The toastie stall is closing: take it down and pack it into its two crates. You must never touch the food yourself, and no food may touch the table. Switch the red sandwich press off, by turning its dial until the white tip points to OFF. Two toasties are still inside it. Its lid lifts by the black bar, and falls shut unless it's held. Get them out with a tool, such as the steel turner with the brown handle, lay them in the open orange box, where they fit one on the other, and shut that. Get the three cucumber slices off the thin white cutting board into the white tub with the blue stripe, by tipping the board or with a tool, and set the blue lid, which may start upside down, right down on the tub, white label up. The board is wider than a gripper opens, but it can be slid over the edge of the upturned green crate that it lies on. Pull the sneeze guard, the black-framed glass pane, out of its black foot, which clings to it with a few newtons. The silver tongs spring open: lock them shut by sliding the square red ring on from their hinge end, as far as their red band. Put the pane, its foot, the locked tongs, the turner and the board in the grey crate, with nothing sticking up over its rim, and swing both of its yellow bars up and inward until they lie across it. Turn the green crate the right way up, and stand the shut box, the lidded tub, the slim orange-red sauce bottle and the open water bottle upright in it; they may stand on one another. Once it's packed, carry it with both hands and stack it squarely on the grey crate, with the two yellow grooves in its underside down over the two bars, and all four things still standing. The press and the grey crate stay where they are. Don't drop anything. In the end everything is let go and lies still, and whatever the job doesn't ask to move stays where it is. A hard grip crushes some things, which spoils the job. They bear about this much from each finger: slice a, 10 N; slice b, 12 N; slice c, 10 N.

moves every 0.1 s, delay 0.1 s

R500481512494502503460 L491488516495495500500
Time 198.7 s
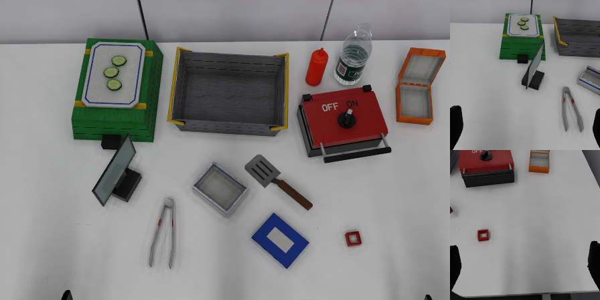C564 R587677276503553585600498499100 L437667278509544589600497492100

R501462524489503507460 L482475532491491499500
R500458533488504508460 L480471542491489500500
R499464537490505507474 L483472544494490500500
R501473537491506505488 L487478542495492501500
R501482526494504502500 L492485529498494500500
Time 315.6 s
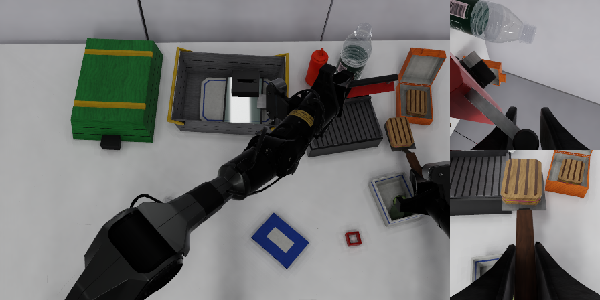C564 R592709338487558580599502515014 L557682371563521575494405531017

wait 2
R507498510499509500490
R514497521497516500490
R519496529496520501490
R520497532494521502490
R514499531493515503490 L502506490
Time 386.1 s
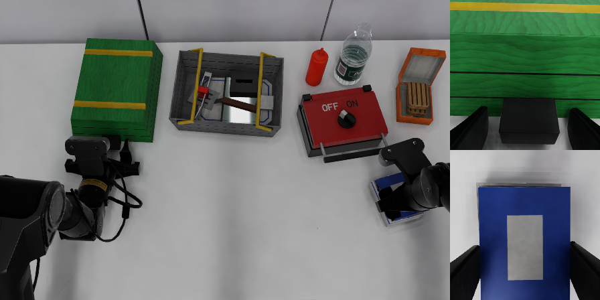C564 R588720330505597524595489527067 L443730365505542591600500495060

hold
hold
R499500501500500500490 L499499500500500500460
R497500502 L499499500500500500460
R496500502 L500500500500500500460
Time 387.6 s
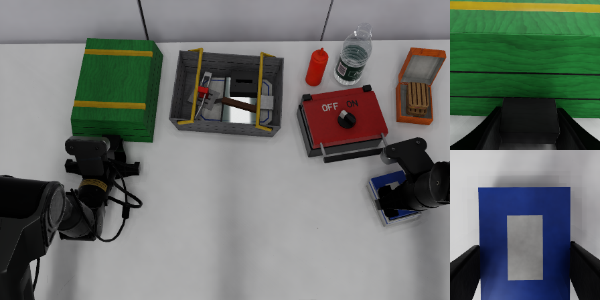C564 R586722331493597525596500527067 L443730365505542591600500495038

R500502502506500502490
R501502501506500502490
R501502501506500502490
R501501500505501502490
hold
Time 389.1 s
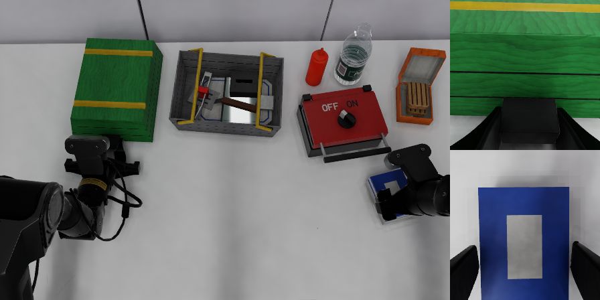C564 R586723332490594534596500526083 L443728364505545589600500495038

L497454496501495495490
L496448495502493493490
L496445493503492491490
L498459496504494493490
L505461494503496491490
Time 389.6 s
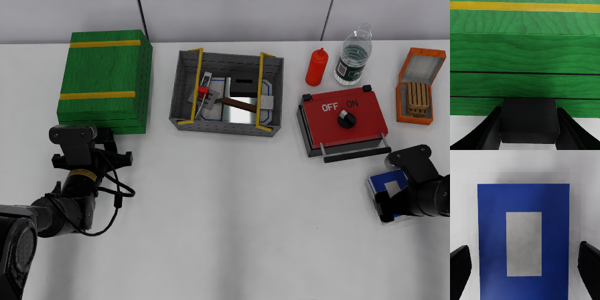C564 R586723331490594533596501527084 L441713360502548588600493502038

R499499502 L511459490501497488490
R499499502 L515455487500497486490
R500499502 L522455488500498484490
R500499502 L527457489499499483490
L527463492499500484490
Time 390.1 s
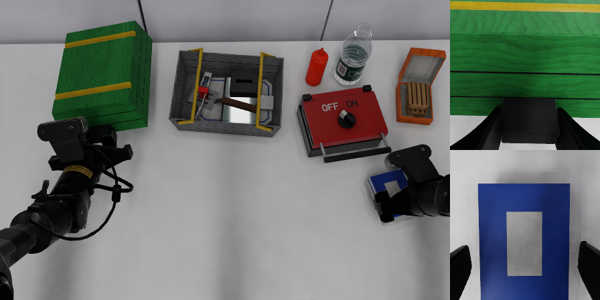C564 R586723331490594533596501527084 L448701353508554584597476506038

R499503502 L531463495499500484490
R499507502501500500500 L534462497499501483490
R499509503 L533463498500502485490
R499510504 L533463497499501485490
R499511503502500500500 L535461494497501486490
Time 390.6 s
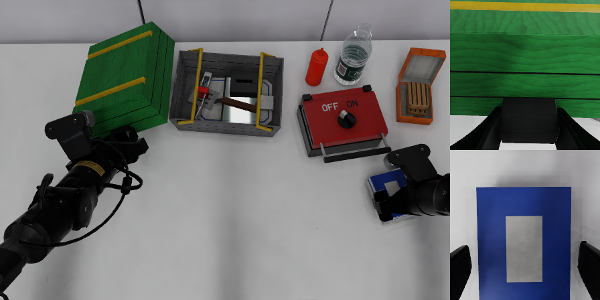C564 R586725332490594533596501526084 L460693348519560577590457511038

R500510503 L534462494497501487490
R500508501 L530459490496498487490
R501506499 L527457487495496487490
R501504498 L523457486496495488490
R501504498 L518455484496493490490
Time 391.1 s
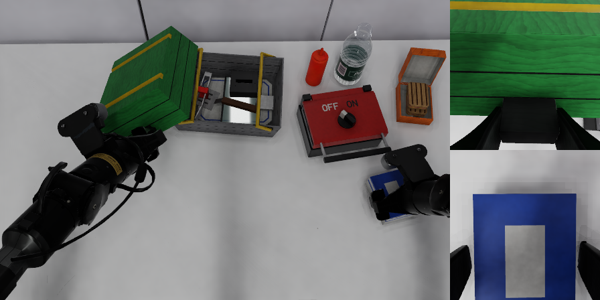C564 R585727333489593535596502527084 L471682341527567569581445522038

R501503498 L514453482496490490490
R501503498 L510456484497490492490
R501503499 L504455483498488491490
L500455481498485490490
L499459480496484488490
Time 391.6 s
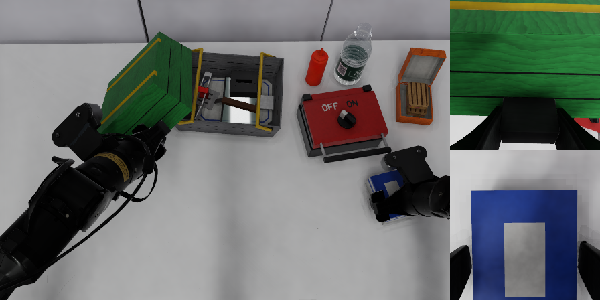C564 R586728333489593535596501527084 L474668332522573565569441542038

L499463481495484487490
L502470484494485486490
L505475485493486485490
L510481486492488483490
L513485487491490482490
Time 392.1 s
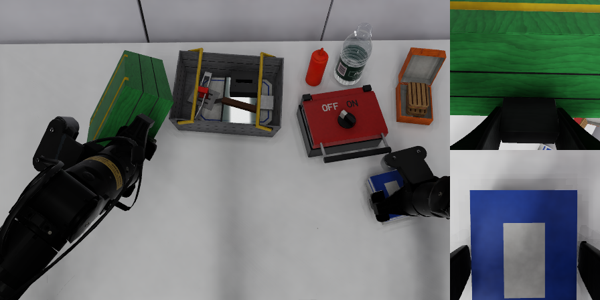C564 R586728333489593535596501527084 L473660325520578560545439565038

L517489488490492481490
L519491490490493480490
L521493493489493480490
L523494495489494480490
L524494496489494480490
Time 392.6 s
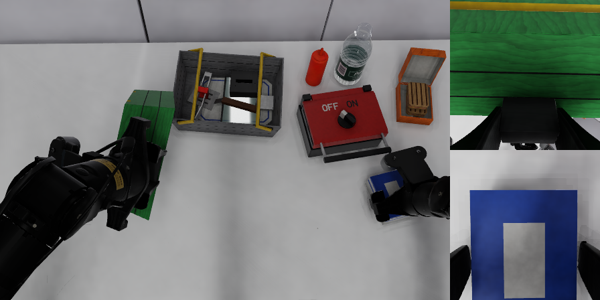C564 R586728333489593535596501527084 L480659319533581548521444580038

L525493497488495480490
L526491498488495479490
L527489499488495479490
L529490501488495479490
L531491503487496480490
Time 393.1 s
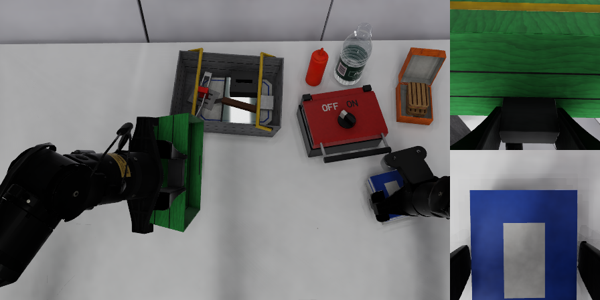C564 R586728333489593535596501527084 L489658316550579535501459591038

L536496505486497480490
L540499507485498480490
L542505509486499482490
L542509513488500483490
L539509514491501486490
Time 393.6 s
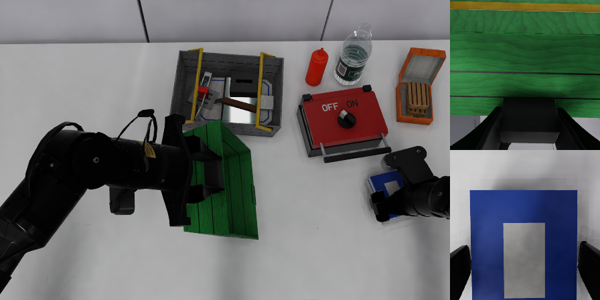C564 R586728333489593535596501527084 L503663317566573517493483598038

L527503512496500490490
L523501510497499491490
L522501509497499492490
L522502508497499492490
L521502507497499492490
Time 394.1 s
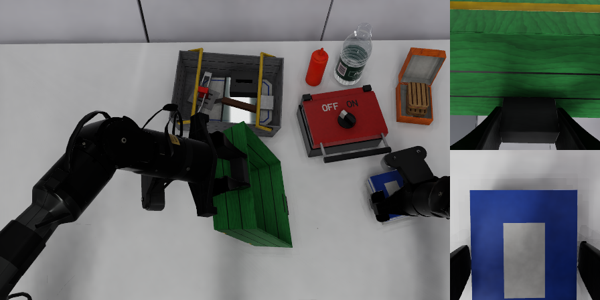C564 R586728333489593535596501527084 L511668321572568511491493599038

L518500506498499493490
L516499506498500494490
L514498505499500495490
L513497505499500495490
L513497504499499495490
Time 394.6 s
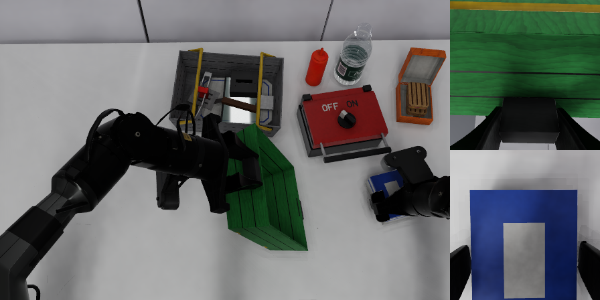C564 R586728333489593535596501527084 L515671322575566508491498600038

L513497504499499494490
L511495503500499495490
L509494502500499496490
L507493502500499497490
L507493502500499497490
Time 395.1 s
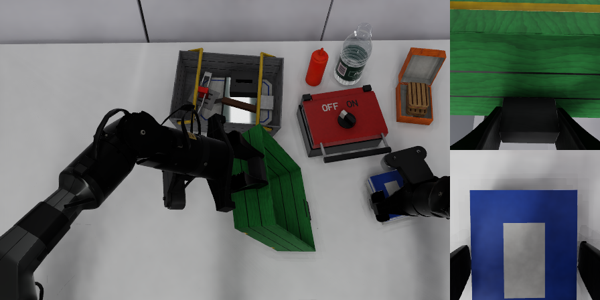C564 R586728333489593535596501527084 L517672323576564507491500600038

L507493502501499497490
L506493501501500497490
L505494501
L503495501
L502498501
hold
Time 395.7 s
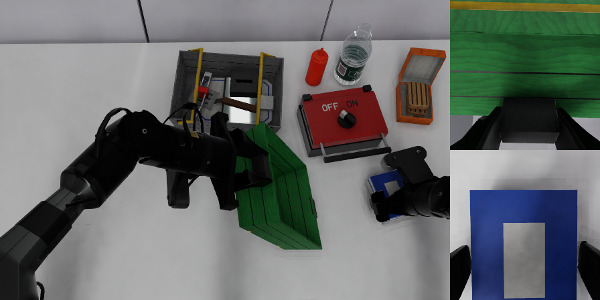C564 R586728333489593535596501527084 L518670323578562508490500600038

hold
hold
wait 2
R500500500500500500494 L496509499500500500504
R500500500500500500494 L493518499
R500500500500500500488 L481523498
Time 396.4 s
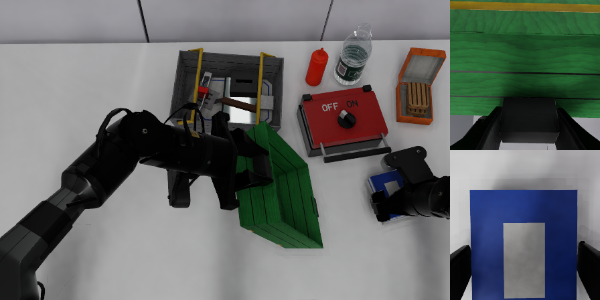C564 R586728333489593535596501527079 L518672323578562508491499600038

R500500500500500500488 L471524497
R500500499500500500488 L463524497
R500500500500500500488 L459528495
R500500500500500500488 L458532495499501504500
R500500500500500500494 L458535494499501504500
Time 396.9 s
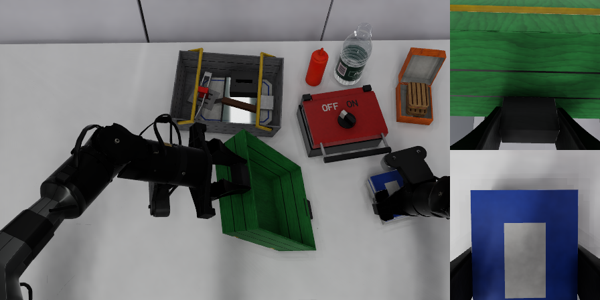C564 R586728333489593535596501527068 L507678322580559509490499599038

R500500500500500500494 L459536494499501504500
R500500500500500500494 L459539493499501504500
R500500500500500500504 L459543493499502505500
L460546493499502505500
L463549493499501506500
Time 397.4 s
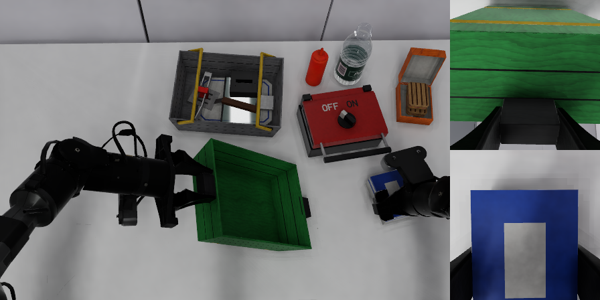C564 R586728333489593535596501527068 L494686321581557509490499599038

L465552493499501506500
L467555493499502506500
L468555493498502506500
L472552492498502505500
L476546492499502504500
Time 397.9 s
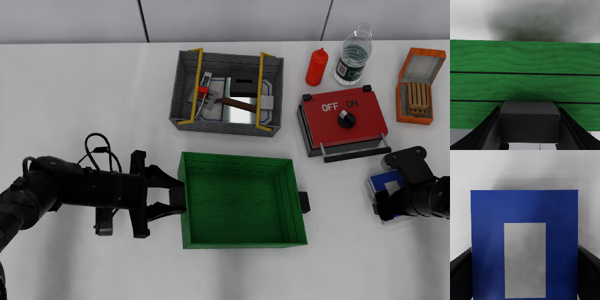C564 R586728333489593535596501527068 L483701321580559509489499599038

L481538491499501503500
L485533491499501503500
L487529492498501503500
L488527492498501503500
L489524492498501503500
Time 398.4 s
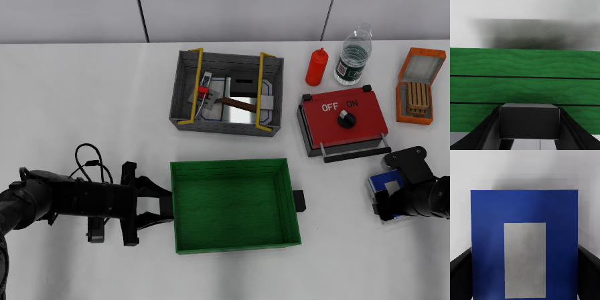C564 R586728333489593535596501527068 L478710321580559509490499599038

L491522491498501503500
L493521491498501503500
L494521491498501503500
L494521491498501503500
L494519491498501503500
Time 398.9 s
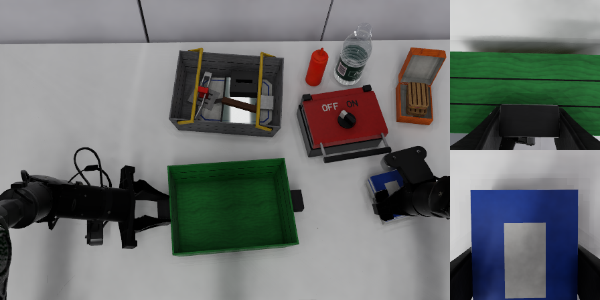C564 R586728333489593535596501527068 L477714321580559509490498599038

L495516491498501503500
L495513491498501502500
L495511491497500502500
L496511491497500502500
L496510491497501502500
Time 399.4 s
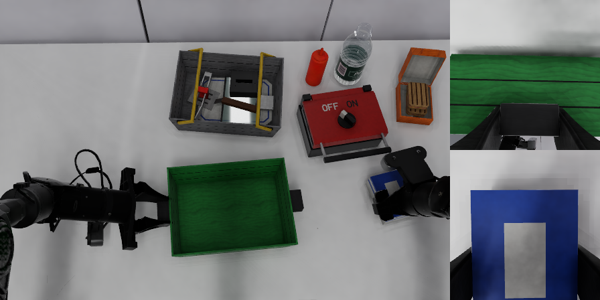C564 R586728333489593535596501527068 L477716321579560509490498599038

L496510491497501502500
L497508492
L498506493
L498504494
L499504494
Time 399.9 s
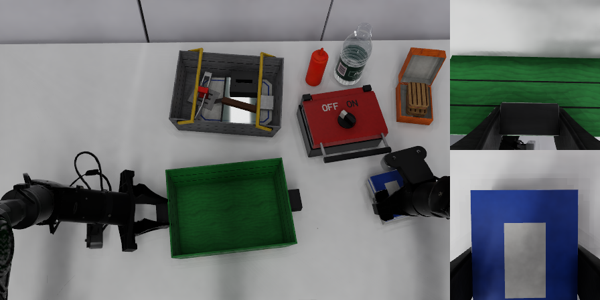C564 R586728333489593535596501527068 L476717320579561509489499599038

L499503495
L499503496
L499502497
L499502497
L499502497
L499502498
L499502498
L500502498
L500501498
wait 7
R499487499 L501501499500500500522
R499475499 L501501499500500500522
R494466499 L502497501499499499513
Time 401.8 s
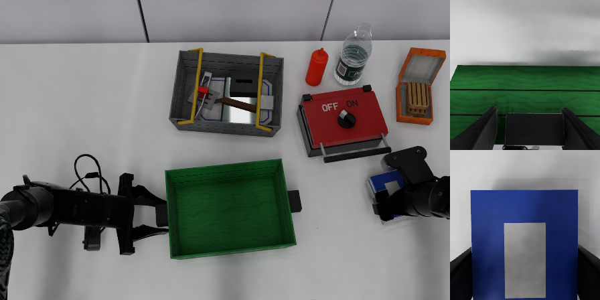C564 R586726332489593534596501526068 L474721317576564506493499600058

R490460501 L505490508500497496500
R483462502 L494479507500497496500
R479465501 L484469505500497497500
R476468499 L477466502503501501500
R474469499 L476469499506505505500
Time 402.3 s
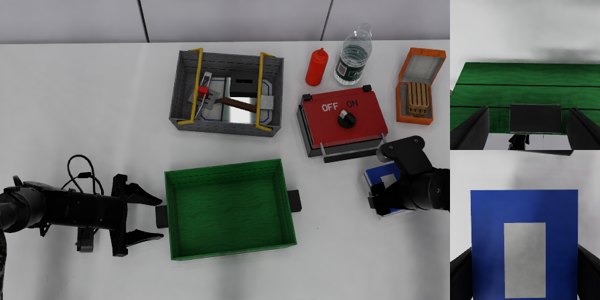C564 R578714331489594533596502527068 L470715318577563507492499600059

R474469499502500500500 L482477499509509510500
R474469499 L487484499511512513500
R484477500 L490489499512513514500
R493484502 L492491500513513515500
R499490503 L492492501514513516500
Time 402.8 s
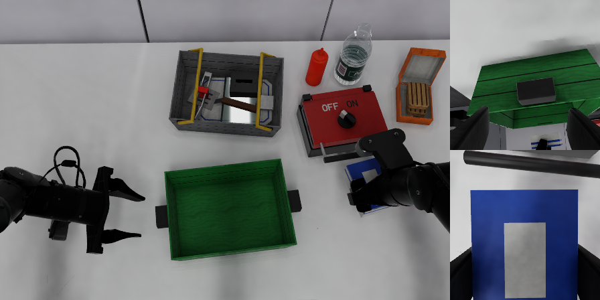C564 R569706330489594533596502528068 L464709316567574505510485598059

R501491503 L492492502514513516500
R501491503 L492491502514513516500
R501491504 L492491503515513516500
R501492503 L492491504515513516500
R501495502 L492491504515513516500
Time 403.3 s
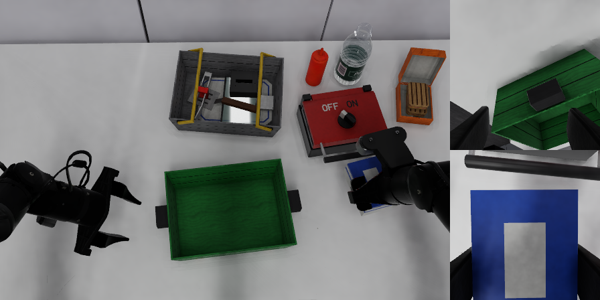C564 R569705331489593534596501527068 L460707314550586507535473590059

R500498501 L491490504515513516500
L491490504516513516500
L492490504516512516500
L492491503515512515500
L492492501515512515500
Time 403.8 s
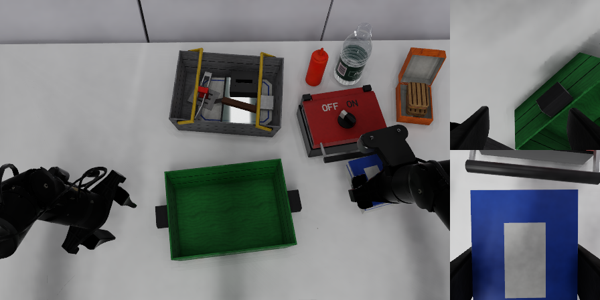C564 R569704331489593535596501527068 L457705314532594515559468574059

L492492501515513515500
L492492502515513515500
L492491502515513515500
L493491502515513515500
L493490502516513515500
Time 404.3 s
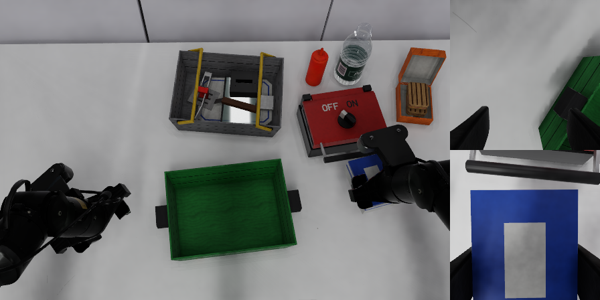C564 R569704331489593535596501527068 L453703312516595527579471554059

L493490503516513515500
L493490503516513515500
L494489503516513514500
L494489503516514514500
L498491504511509508500
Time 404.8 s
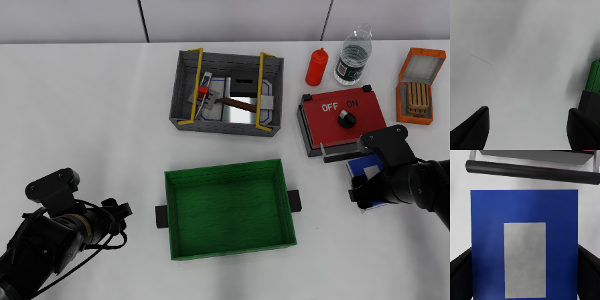C564 R569704331489593535596501527068 L449701312501590543594484531059

L498491504511509508500
L498490503512510509500
L499491502511508507500
L499491503511509508500
L499491502512511509500
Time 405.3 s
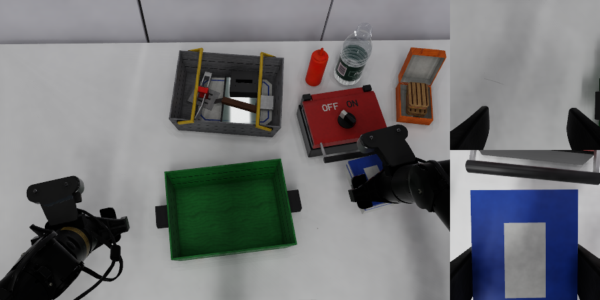C564 R569704331489593535596501527068 L446699312495584554598495518059

L500491502510509507500
L502493503507505503500
L504494503504502500500
L505496502503501498500
L505496501502501497500
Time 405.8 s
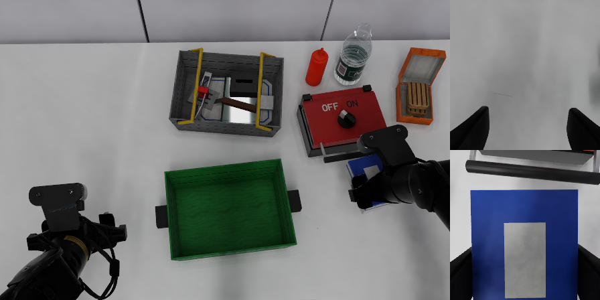C564 R569704331489593535596501527068 L445698312493580560599502510059

L505496501502501497500
L504497501
L503499501
hold
hold
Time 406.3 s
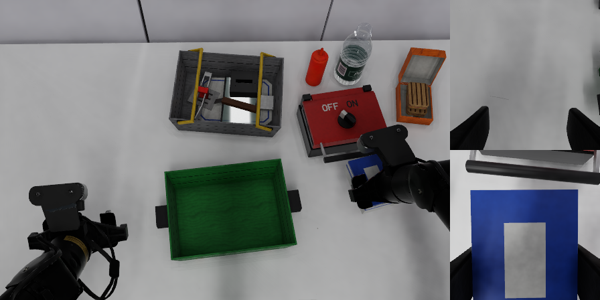C564 R569704331489593535596501527068 L446697313495578562600500509059

hold
hold
R487493499500501501500
R474485498500502501500
R466480497499503501500
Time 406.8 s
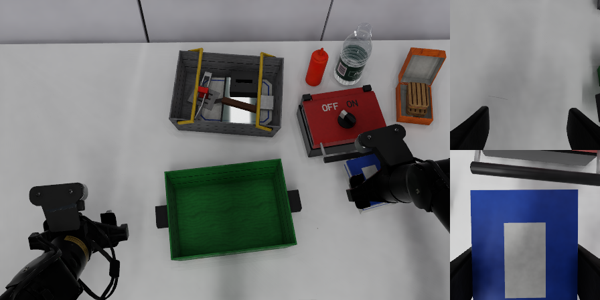C564 R565702331489593535596501527068 L446697312495578562600499509059

R463482496499504500500
R462485496499505500500
R461489496499505500500
R461495497499505500500
R460500496499504500500
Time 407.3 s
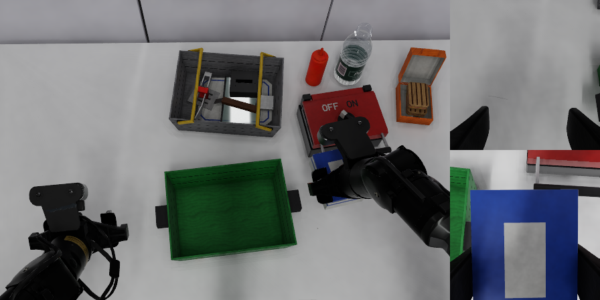C564 R548695330490593535597502523068 L446697312495579562600499509059

R460503497498504499500
R460506497498504499500
R461509497498505499500
R462511497499505499500
R463516497499504499500
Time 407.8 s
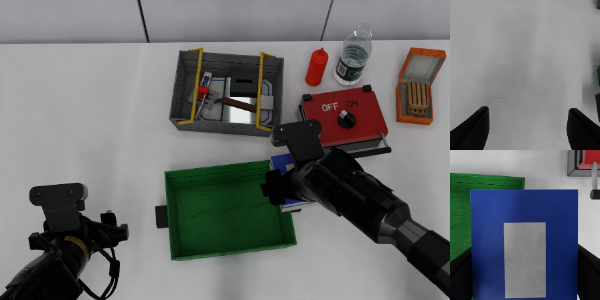C564 R530697329492593535598502518068 L446697312495579562600499509059

R465521498499504499500
R467524498499504499500
R472530499499503500500
R476534500
R482526501501502501500
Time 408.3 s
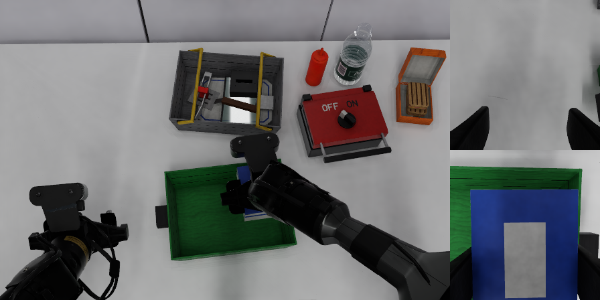C564 R517708327495594533599501514068 L446697312495579562600499509059

R489525502
R495524503
R498523502
R501523500
R501521500
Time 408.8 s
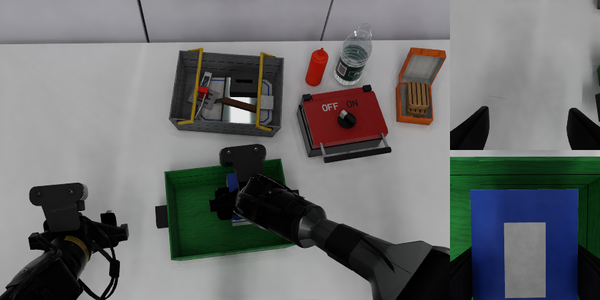C564 R514717328494594534599502512068 L446697312495579562600499509059

R501518500
R501516499
R502514499
R502513499
R502513499
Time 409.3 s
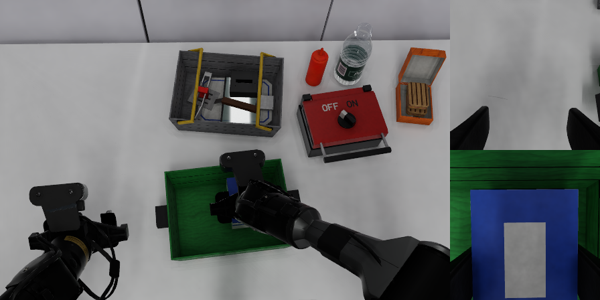C564 R514722328494594535599502512068 L446697312495579562600499509059

R502514498
R502512498
R502509498
R502506498
R502504498
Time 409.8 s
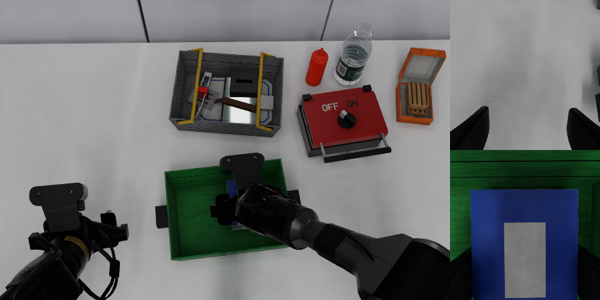C564 R514725328494594535599502512068 L446697312495579562600499509059

R502504498
R502504499
R501503499
hold
hold
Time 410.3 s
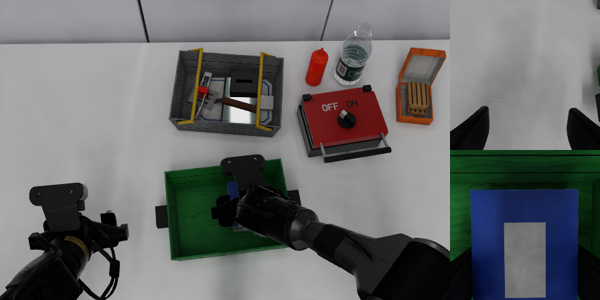C564 R514726328494594534599501513068 L446697312495579562600499509059

hold
hold
R500500500500500499514
R500500500500500499513
R501500501500500500508
hold
